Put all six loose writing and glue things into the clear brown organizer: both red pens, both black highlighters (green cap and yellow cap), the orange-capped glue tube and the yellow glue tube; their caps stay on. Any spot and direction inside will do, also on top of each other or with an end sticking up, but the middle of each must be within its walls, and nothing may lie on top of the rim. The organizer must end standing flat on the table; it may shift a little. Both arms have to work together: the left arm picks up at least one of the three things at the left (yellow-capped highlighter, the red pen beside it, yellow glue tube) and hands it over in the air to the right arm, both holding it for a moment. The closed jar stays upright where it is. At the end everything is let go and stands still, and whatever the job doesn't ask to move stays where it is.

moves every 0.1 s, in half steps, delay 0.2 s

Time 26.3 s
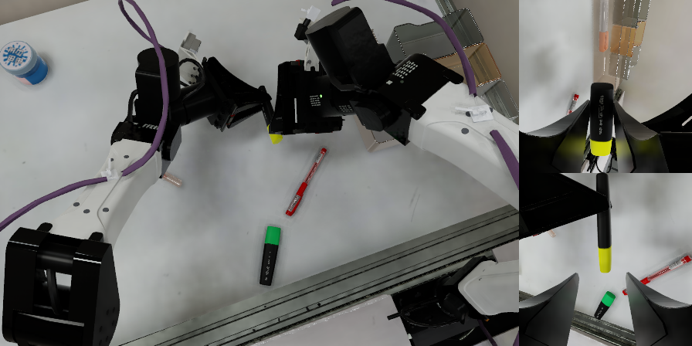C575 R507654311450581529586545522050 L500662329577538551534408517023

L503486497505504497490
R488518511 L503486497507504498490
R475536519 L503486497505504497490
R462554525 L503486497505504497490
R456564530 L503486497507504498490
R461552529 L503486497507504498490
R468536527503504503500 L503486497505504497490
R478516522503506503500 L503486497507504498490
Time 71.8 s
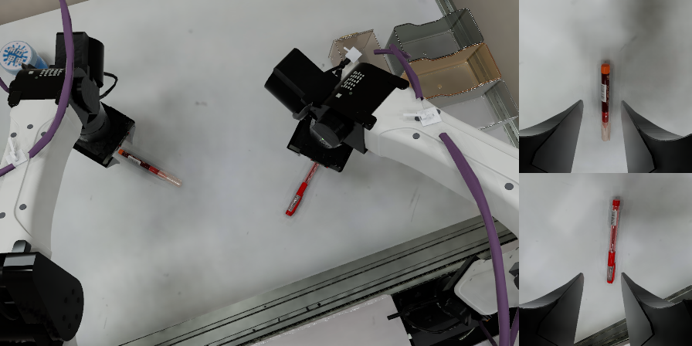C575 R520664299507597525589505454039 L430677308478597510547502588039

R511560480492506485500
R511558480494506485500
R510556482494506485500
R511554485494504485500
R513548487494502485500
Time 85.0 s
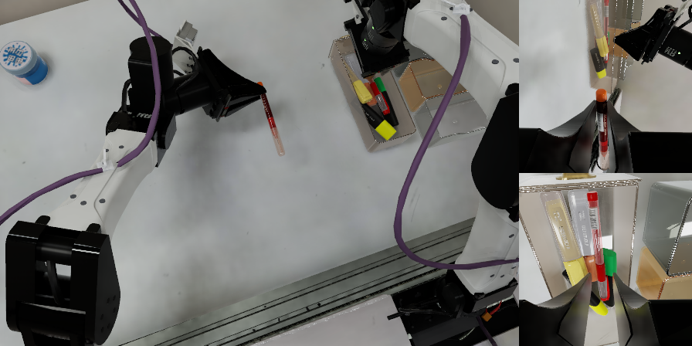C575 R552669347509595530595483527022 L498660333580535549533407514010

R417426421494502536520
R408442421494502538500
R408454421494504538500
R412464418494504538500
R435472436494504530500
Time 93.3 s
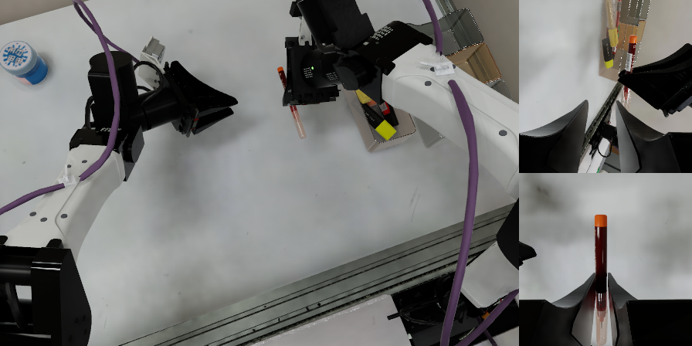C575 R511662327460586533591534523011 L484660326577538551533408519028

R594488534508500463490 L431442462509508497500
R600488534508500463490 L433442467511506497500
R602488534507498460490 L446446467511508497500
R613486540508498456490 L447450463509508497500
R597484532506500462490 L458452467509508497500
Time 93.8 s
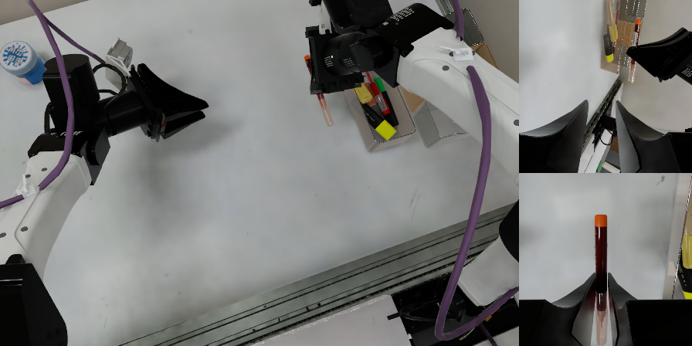C575 R523661333473589537595519525011 L472656322577538551533407519028

R599488531506500462490 L468454475509506497500
R595490526505498461490 L477458480509506497500
R596490528505500461490 L486460480509506497500
R592488529506500464490 L487460483509506497500
R579486522504500470490 L487460483509506497500
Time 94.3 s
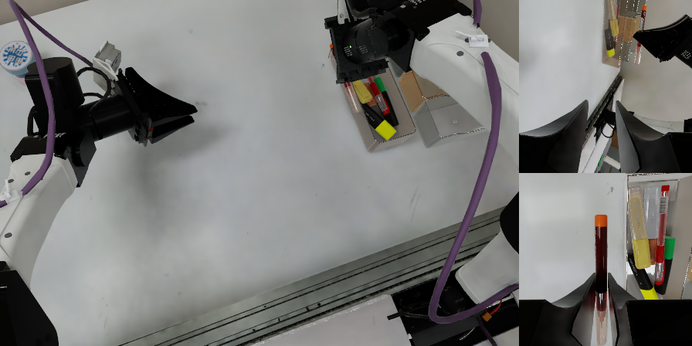C575 R535661339486590541596503527011 L469655319578538550533407518028

R568488517503500473490 L486458485509506497500
R561490514502500475490 L486458485509504497500
R557492513501500477490 L485458487509504497500
R555490512503502480490 L485456487509504497500
R553490512503502480490 L485456487509504497500
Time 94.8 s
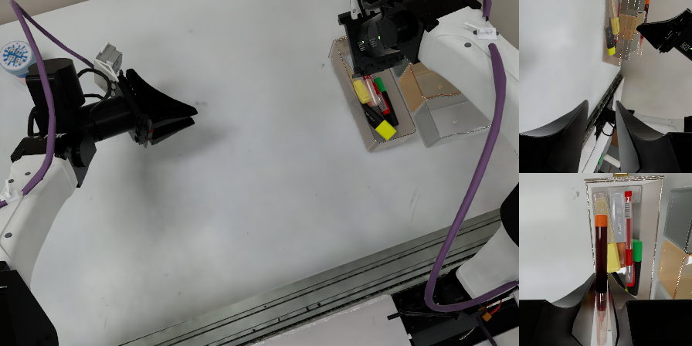C575 R544662343496590543596492527011 L469655319578538549533408518028

R551492511502502482490 L485456487509504497500
R551494513502502482490 L485456487511504497500
R546494509502502482490 L485456487511504497500
R542494508501502484490 L487460489509504497500
R536492506501502485490 L488470492507504498500
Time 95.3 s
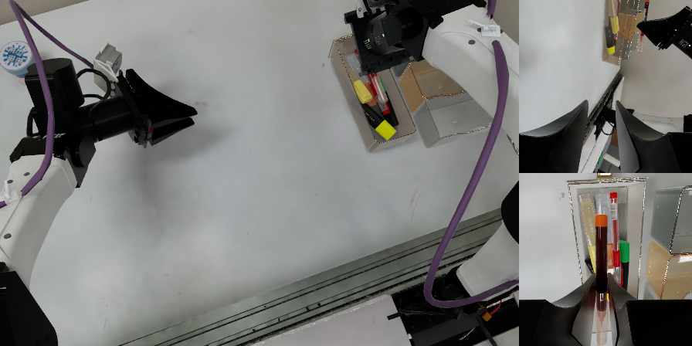C575 R547662344499590544595488527011 L469654319579538549533407518028

R535492503500502487490 L488478492505504497500
R533492503500502487490 L487478494507502498500
R533492503500502487490 L487476494507502498500
R533492503500502487490 L487476496507502498500
R533492503500502487490 L487476496507502498500
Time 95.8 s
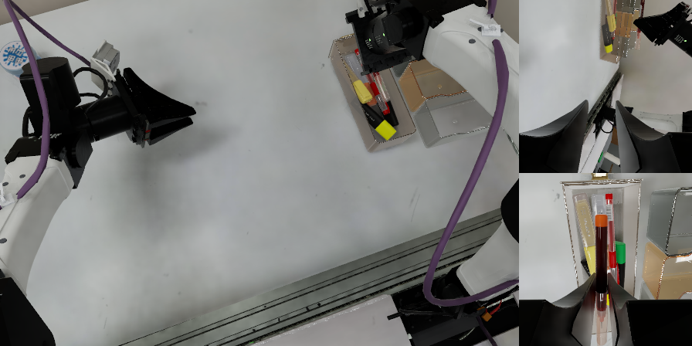C575 R548662345500590544595487528011 L469653318579537549533407517028

R533492503500502487490 L487476496507502498500
R533492503500504487490 L487476496507502498500
R529492501499504489490 L487476496507502498500
R520494498499502491490 L489478496507502498500
R514494496498500493490 L495480496
R512494496 L501486496
R510494495 L503494497
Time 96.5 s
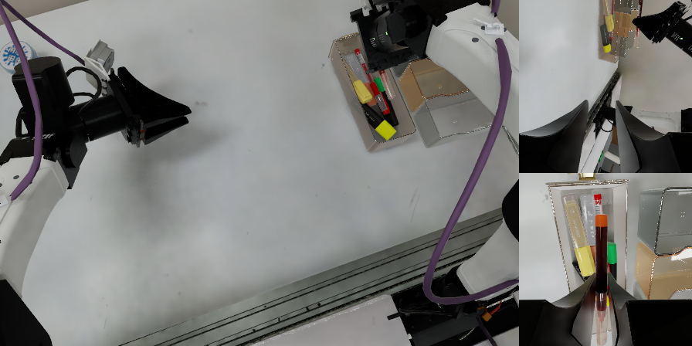C575 R551661346503589545595483527011 L467651318579536549532407515028

R510494495 L503496499
R510494495
R508494496
R505494497
R504494499
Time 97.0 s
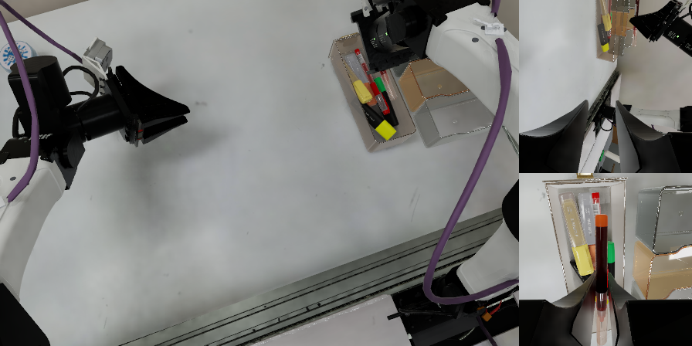C575 R551661345504589545595482527011 L467650318580535549532406514028

R502496501
hold
hold
hold
hold
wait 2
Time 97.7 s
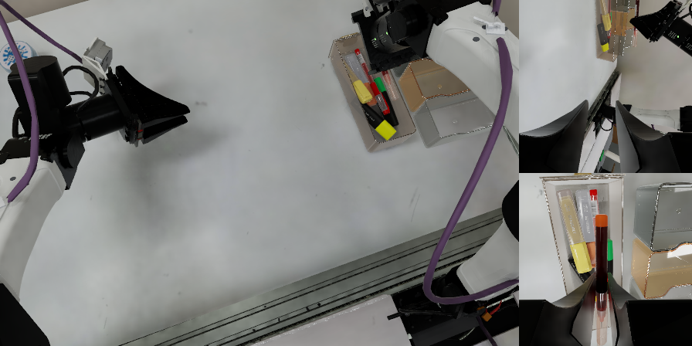C575 R552661345505590544594481527011 L467650317580535549532406514028

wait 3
R504530501501504498490
R508558503502510494490
R513584504502508494490
R514602503501508496490
R509588505
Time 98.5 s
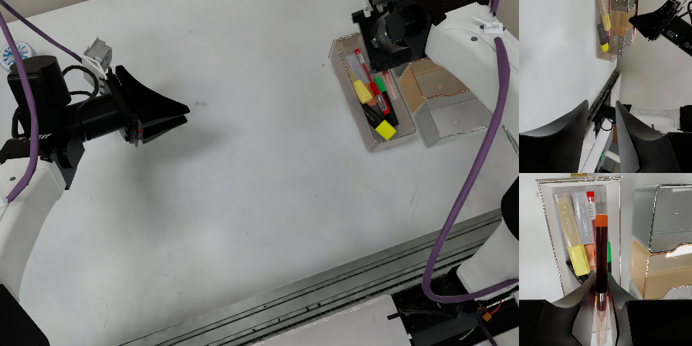C575 R553663345507589544594479526011 L467650317580535549532406514028

R504562512508504503490
R501532515509504503490
R498516512509502503490
R497512508506502502514
R499514502504502501512
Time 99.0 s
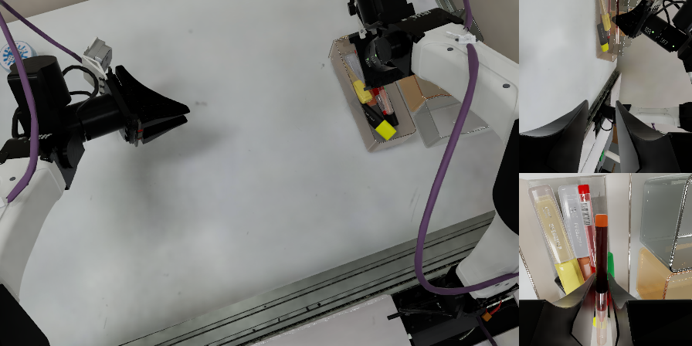C575 R555676345510590543594478524011 L467650317580535549532406514028

R501514498502502501511
R501514496
R502516494
R500516494
R496486492
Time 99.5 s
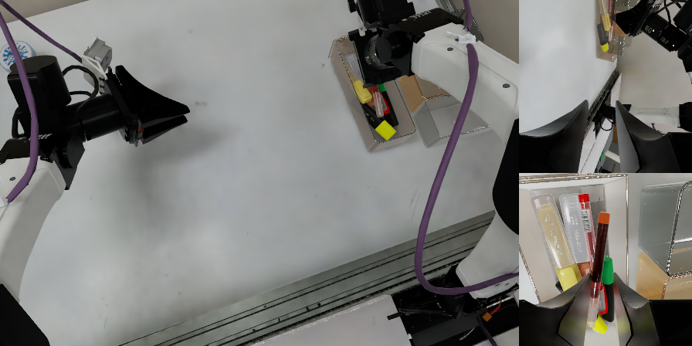C575 R555676346510589545595478524022 L467650317580535549532406514028

R494456492
R489418490504498508500
R483382494508496515500
R480364491513492530538
R474352489518488540538
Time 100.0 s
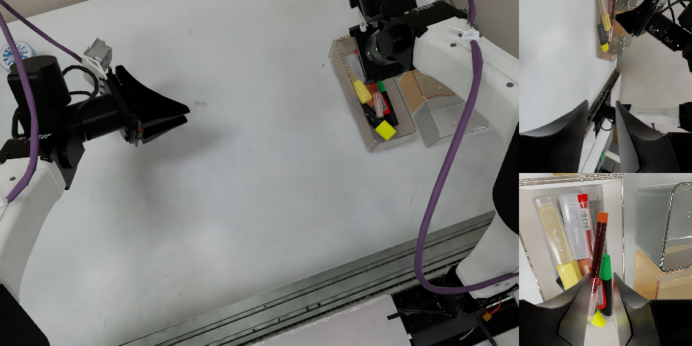C575 R554672347510589544594478524022 L467650317580535549532406514028

R477366488517486544527
R476384490516484541500
R474426489509486530500
R475458487504488520500
R477476486502490513500
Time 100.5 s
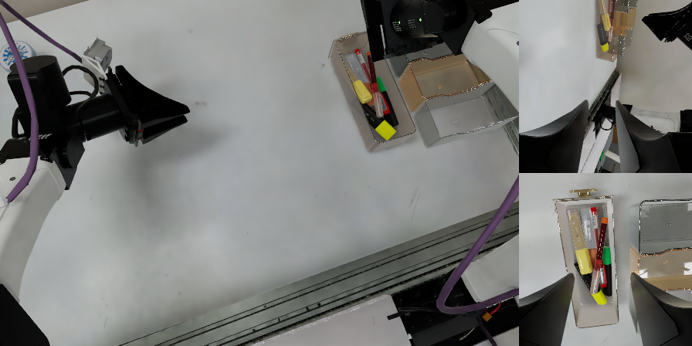C575 R553650348492584553597493525060 L467650317580535549532406514028

R482478490503492509500
R485478493504494508500
R487478494504494508500
R487478494506494506500
R487476496506494506500
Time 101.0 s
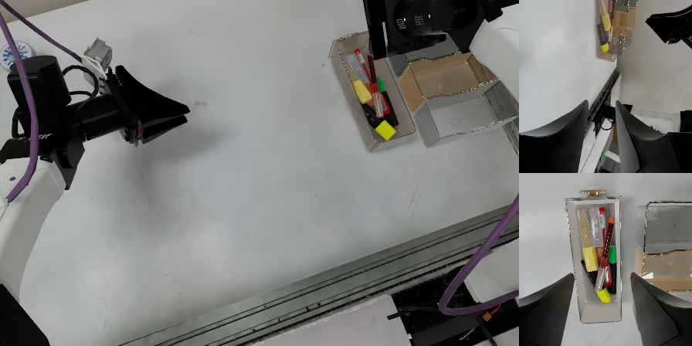C575 R552649347488584552596497527060 L467650317580535549532406514028

R487476496506496506500
R487476496506496506500
R487476496506496508500
R489476496506496508500
R487476496506496508500
R487476496506496508500
R487476496506496506500
R487476496506496506500
R487476496506496506500
R487476496506496508500
R489476496506496508500
R489478496506496506500
R491478497506496506500
R489478496506496506500
R491478497506496506500
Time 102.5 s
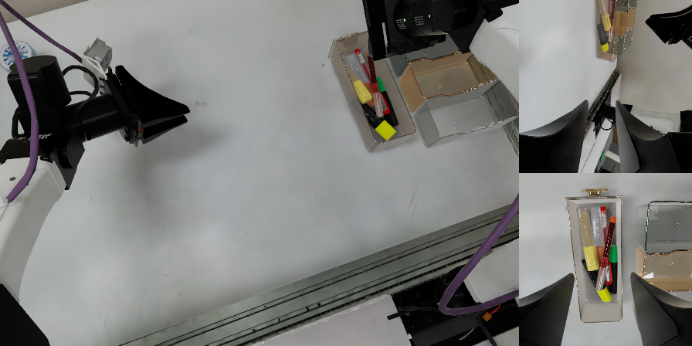C575 R551649347488585552596497528060 L467650317580535549532406513028

R491478497506496506500
R491478497506496506500
R491478497506496506500
R491478497506496506500
R491476497507498504500
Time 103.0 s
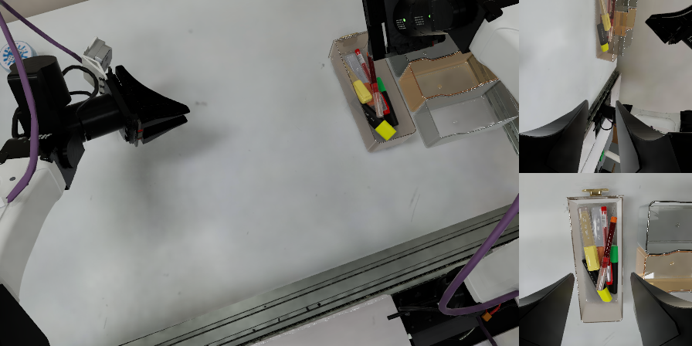C575 R551649347487585552596497528060 L467650317580535549532406513028

R492478497507498504500
R492478497507498504500
R492478497506498506500
R492478497506496506500
R492478497506498506500
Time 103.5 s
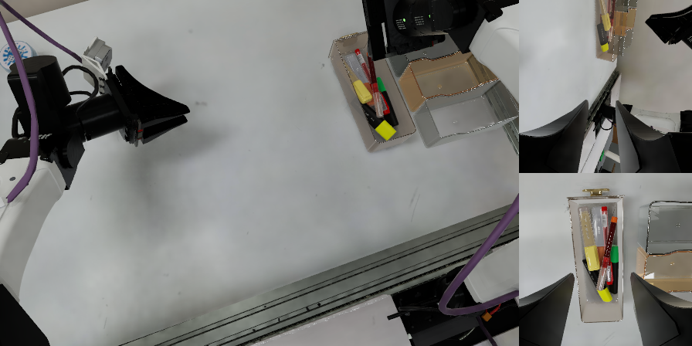C575 R551649347487585552596498528060 L467650317580535549532406513028

R491478497506496506500
R492476497507498504500
done
